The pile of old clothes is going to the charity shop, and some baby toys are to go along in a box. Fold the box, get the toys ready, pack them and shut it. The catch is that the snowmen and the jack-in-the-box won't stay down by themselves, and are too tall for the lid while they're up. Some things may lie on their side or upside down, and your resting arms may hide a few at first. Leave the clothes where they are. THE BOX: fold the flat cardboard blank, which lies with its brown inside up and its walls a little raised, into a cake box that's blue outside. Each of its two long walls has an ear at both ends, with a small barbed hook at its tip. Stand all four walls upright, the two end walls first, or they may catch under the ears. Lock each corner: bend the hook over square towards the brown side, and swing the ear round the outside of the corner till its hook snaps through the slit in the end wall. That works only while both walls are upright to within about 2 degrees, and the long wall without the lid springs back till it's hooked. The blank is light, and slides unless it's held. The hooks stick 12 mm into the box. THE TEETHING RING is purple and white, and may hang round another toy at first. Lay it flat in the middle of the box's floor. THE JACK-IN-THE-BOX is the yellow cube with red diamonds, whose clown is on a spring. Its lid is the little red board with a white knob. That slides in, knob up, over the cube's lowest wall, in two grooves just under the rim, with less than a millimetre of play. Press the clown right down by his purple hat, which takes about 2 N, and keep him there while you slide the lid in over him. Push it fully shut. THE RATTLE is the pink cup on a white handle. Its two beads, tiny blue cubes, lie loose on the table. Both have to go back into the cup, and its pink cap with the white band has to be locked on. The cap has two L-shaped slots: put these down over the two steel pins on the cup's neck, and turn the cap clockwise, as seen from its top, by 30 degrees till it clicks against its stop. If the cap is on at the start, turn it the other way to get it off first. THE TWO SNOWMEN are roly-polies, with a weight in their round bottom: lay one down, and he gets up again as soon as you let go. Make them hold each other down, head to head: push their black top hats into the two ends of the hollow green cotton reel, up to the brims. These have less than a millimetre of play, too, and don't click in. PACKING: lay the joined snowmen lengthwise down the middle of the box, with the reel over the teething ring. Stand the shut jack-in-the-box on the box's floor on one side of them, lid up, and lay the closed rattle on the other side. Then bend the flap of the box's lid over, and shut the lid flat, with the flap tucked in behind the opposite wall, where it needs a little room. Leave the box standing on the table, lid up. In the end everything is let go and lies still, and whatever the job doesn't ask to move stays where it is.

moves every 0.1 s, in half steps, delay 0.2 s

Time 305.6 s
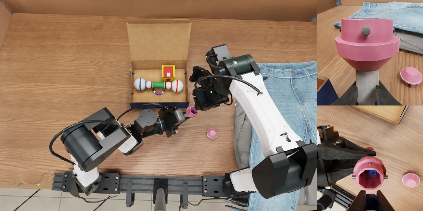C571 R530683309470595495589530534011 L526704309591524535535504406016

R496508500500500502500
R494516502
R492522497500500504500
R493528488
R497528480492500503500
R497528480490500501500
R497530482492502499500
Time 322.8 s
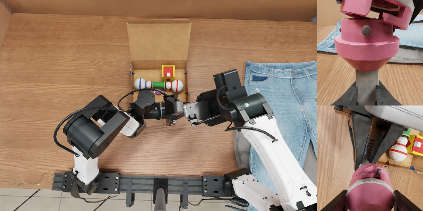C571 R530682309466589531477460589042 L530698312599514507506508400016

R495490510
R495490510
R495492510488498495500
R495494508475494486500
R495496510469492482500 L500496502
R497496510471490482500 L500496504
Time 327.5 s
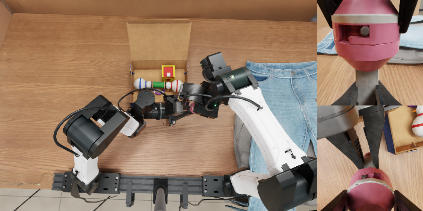C571 R530684310477597509526497597041 L530697311599513504503508400016

R500498500498508502490
R500498502
hold
hold
R500496500500498500490
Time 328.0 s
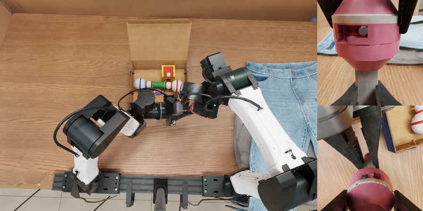C571 R530684309477597509529498596041 L530697311599513504503508400016

R500494500500496498490
R500494500
hold
L500506500
L500506500
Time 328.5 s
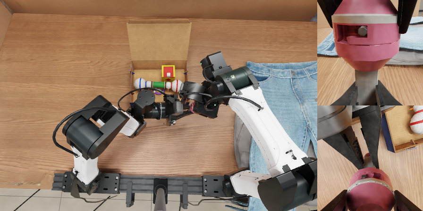C571 R530683310477597510530497596041 L530696311599512504503508400016

R500500500500496500524 L500506500
R500500500500496500524 L500508500
R502502498500490498514 L498512496
R502498498504484498500 L493528488488504505490
R502498498504484498500 L493528486488506505490
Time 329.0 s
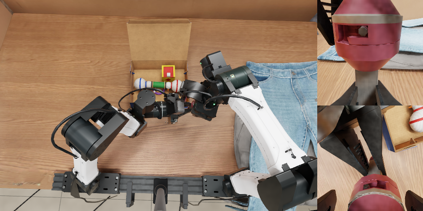C571 R529683310477597509535499594064 L531693313599510509508514401016

R502498498504484498500 L493528486488506505490
R502498498504486498500 L493528486488506505490
R502498498504488498500 L493528488488504505490
R508476495502492498500 L495526488490504505490
R514454493 L495518492492502505490
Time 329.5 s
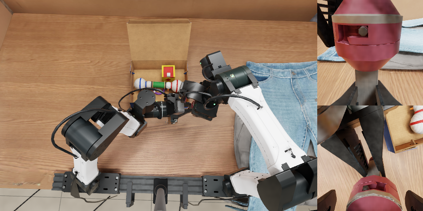C571 R529683310477597509530498595064 L531694312599510507506513401016

R516438499 L498508496
R516436501 L498504498
R510460501 L485494509497502516490
R502484504 L469486520494502532490
L462448535506504532490
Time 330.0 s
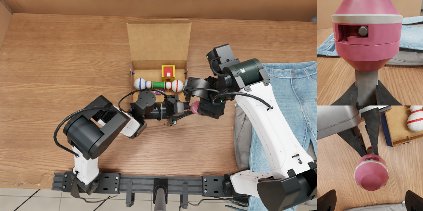C571 R532672309477597509528497596064 L530701310598519504503502400016

L469404554526508522490
L474410556529512522490
L471430552528514526490
L469446552526516528490
L468452558528514530490
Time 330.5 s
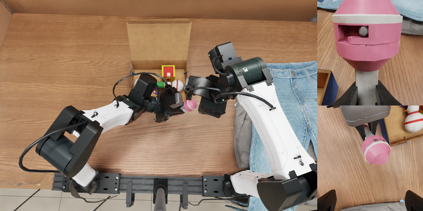C571 R532672309477597509527497596064 L519701312585552494502485401016

L466460564526514532490
L462478565522512537490
L460496563517512541490
L456502561515512543490
L456506561513512543490
